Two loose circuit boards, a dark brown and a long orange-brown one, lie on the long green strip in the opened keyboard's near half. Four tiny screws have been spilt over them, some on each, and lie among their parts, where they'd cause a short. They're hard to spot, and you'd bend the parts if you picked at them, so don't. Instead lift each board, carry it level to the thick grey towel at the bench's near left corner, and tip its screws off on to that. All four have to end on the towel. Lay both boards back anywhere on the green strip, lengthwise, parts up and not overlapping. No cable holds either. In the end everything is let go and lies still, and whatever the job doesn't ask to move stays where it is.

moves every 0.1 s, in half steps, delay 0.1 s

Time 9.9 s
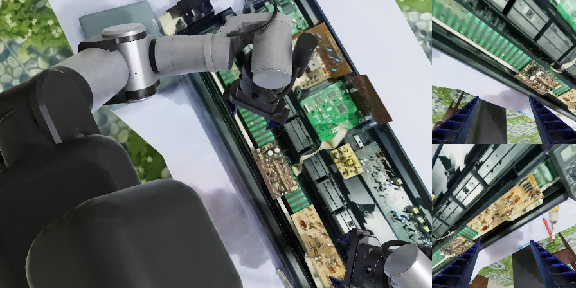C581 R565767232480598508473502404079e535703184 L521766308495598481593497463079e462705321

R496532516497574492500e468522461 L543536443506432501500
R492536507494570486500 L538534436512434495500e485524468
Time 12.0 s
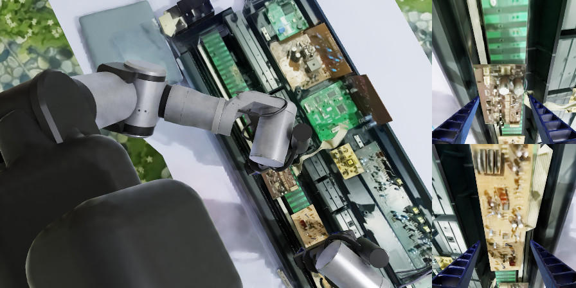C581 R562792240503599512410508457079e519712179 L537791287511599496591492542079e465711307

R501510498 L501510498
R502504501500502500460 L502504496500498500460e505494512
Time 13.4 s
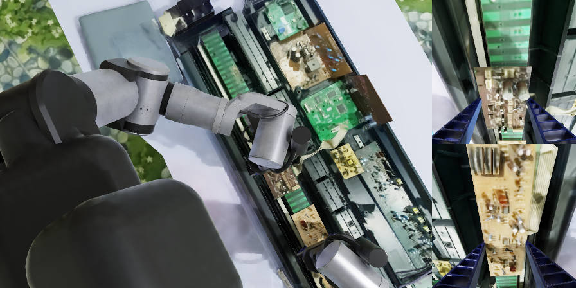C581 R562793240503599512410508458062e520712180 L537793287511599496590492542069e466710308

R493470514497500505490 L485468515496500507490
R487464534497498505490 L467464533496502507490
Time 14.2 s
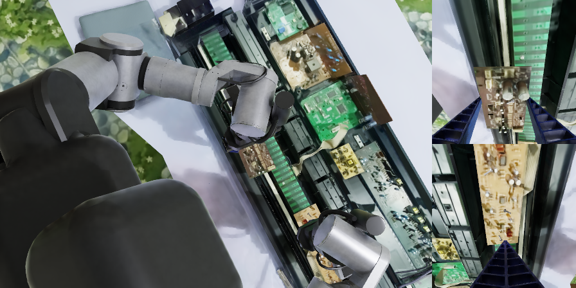C581 R557786250499600509410503457000e524710187 L523785297503600492593500538069e455708319

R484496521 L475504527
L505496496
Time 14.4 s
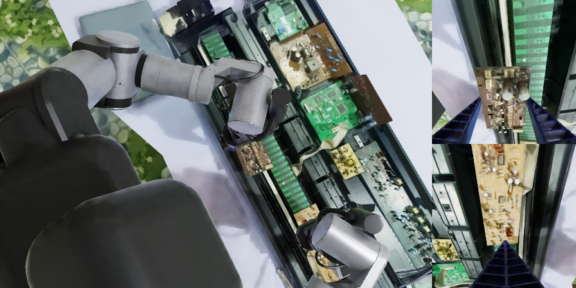C581 R556786251499600509410503457000e524710187 L520785299503600492593500538069e454708320

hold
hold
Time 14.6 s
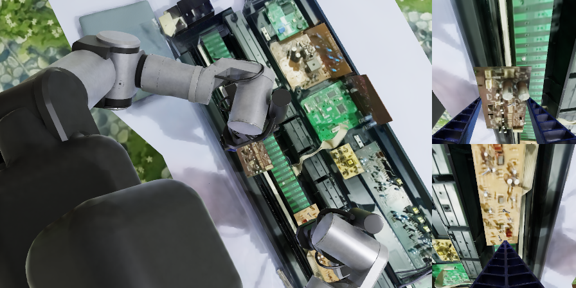C581 R556786251499600509409503458000e524710187 L520785299503600492593500537069e454708320

hold
R502498496500500500540
R505498491500500500540
R510496480501500498540
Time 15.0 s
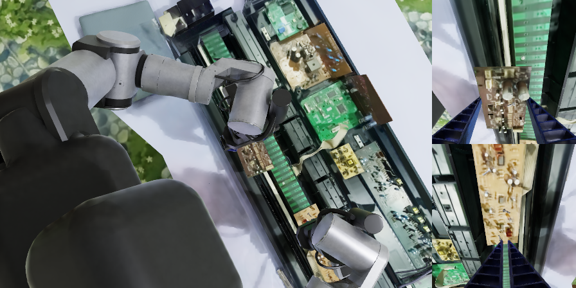C581 R557785251499600509410503458020e524710187 L521785299503600492593500537069e454708320

R513496471501500498540
R518494462502502496535e507494461
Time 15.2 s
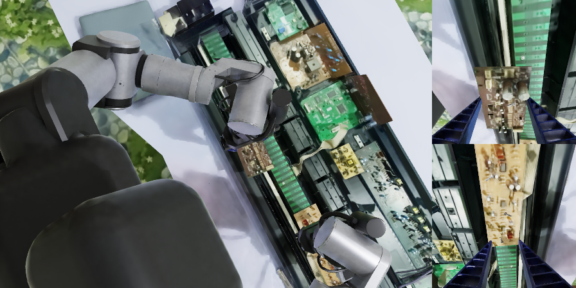C581 R558785249500600510410504458050e524710185 L521785299503600492593500537069e454708320

R519492458502502496520e505494455
R519494463502500496505
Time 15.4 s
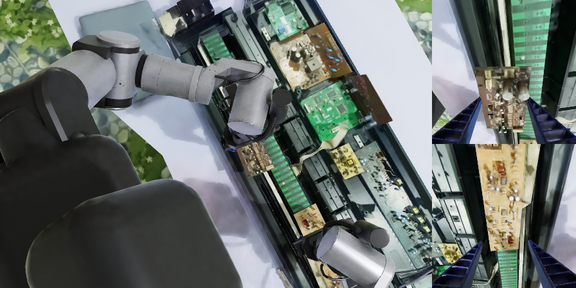C581 R560784245501599510409505458075e525710181 L521785299503600492593500537069e454708320

R516494470
R511496479
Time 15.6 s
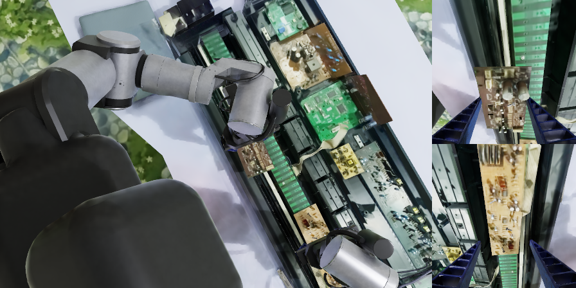C581 R562783241502599511409506458077e525709178 L521785299503600492593500537069e454708320

R507498486503502499500
R501500494
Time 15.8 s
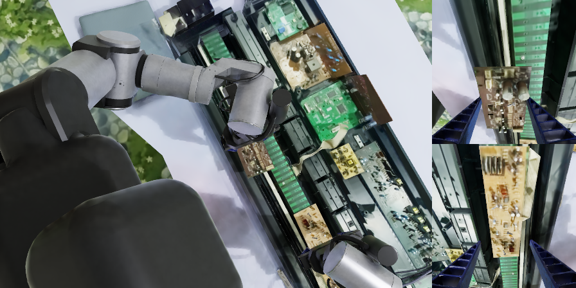C581 R563783239503599511409507458077e525709176 L521785299503600492593500537069e454708320

R500500496
hold
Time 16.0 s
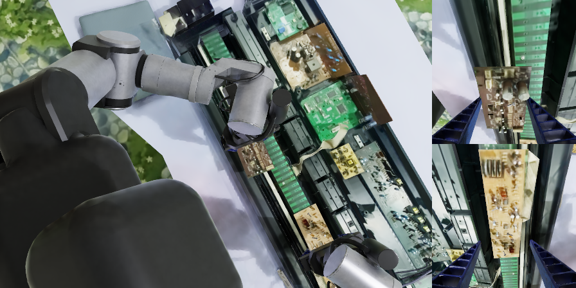C581 R563783239503599512409507459077e525709175 L521785299503600492593500537069e454708320

hold
hold
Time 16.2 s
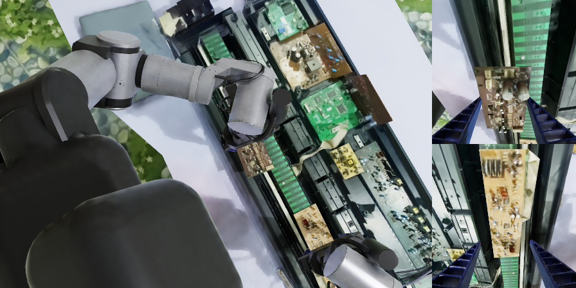C581 R563783239503599512409508459077e525709175 L521785299503600492593500537069e454708320

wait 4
R499510502
R498518504
R495534504
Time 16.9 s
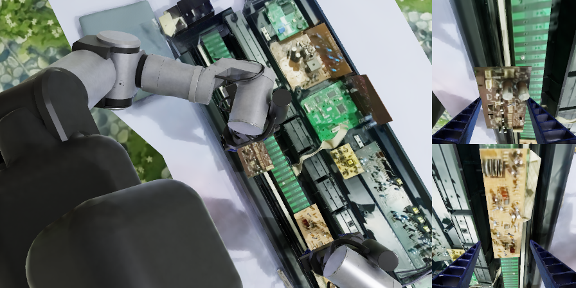C581 R564783239503599512409508459077e525709175 L521785299503600492593500537069e454708320

R494546503
R495542502
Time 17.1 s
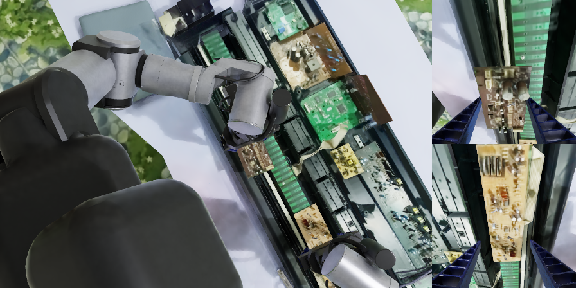C581 R563787240503599512409508459077e524710176 L521785299503600492593500537069e454708320

R496534500
R497522501
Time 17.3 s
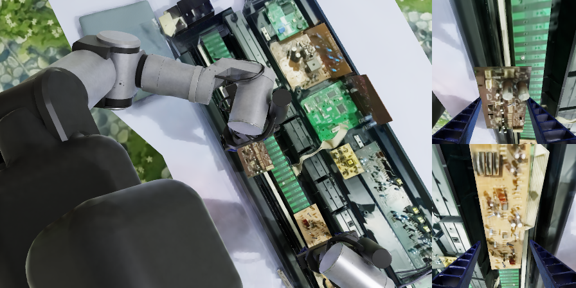C581 R563791240503599512409508459077e523710177 L521785299503600492593500537069e454708320

R497514501
R499506502498498499460
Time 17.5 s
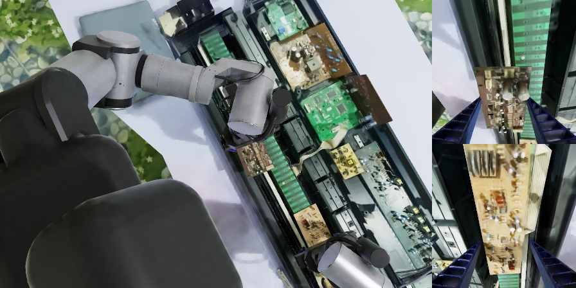C581 R563793239503599512409508459077e523710177 L521785299503600492593500537069e454708320

R499504502498498499460
R499500502500500500460
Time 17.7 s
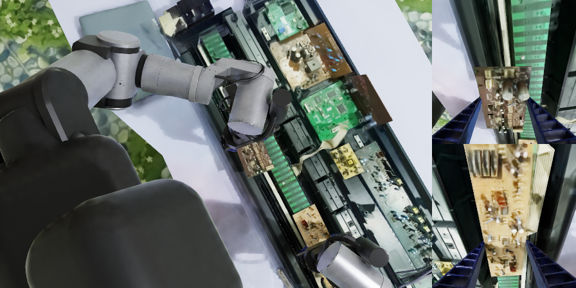C581 R563793239503599512409508459063e523710178 L521785299503600492593500537069e454708320

R499500502500500500460
R499502502500500500460
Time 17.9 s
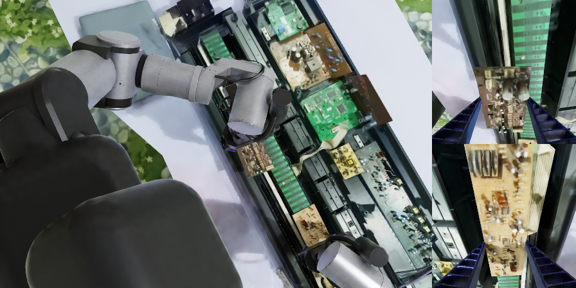C581 R563793239503599512409508459062e523710178 L521785299503600492593500537069e454708320

R499502502500500500460
hold
